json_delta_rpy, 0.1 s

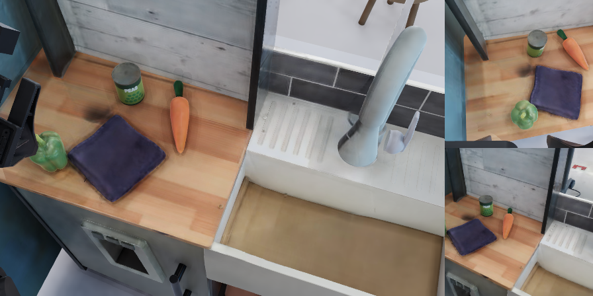R 211 103 246, 60 -8 -80, -17 -99 -2, 73. Camera -10 -259 766, 49 17 -86, 32 -95 0

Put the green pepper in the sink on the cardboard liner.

{"arm": {"position": {"x": -0.5, "y": -0.5, "z": -1.1}, "rotation": {"roll": -0.1, "pitch": 0.2, "yaw": 0.1}, "grip": 0.99}}
